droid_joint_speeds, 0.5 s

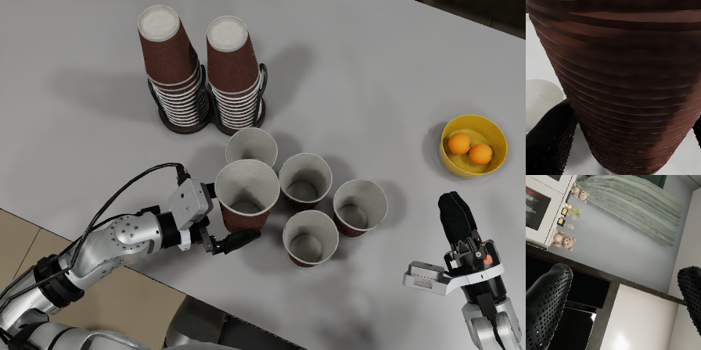R joints -7 -53 -7 -2 -59 -36 -12, 350 -164 280, 74 64 17, -44 27 86, 74. L joints 9 64 -1 -40 -68 31 -11, 260 94 187, 65 -72 -26, -71 -69 14, 71. Camera 67 -16 961, 31 13 -94, 38 -92 0

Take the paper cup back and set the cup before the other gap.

[0.05, 0.06, 0.13, -0.04, 1.62, 0.24, 0.87, 0.05, 0.06, -0.87, -0.75, 0.97, 1.22, -0.83, 0.09, 0.12]
